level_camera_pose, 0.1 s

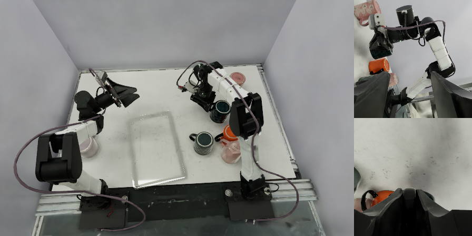R 140 825 541, -7 100 2, 46 2 89, 15. L -184 642 501, 82 -10 56, 4 -97 -23, 57. Camera 919, -1 86 51, 100 1 0
R535706385493600502546502589015 L454660375582490556504403477057

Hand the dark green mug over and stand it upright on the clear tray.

R534691382482598501549508587000
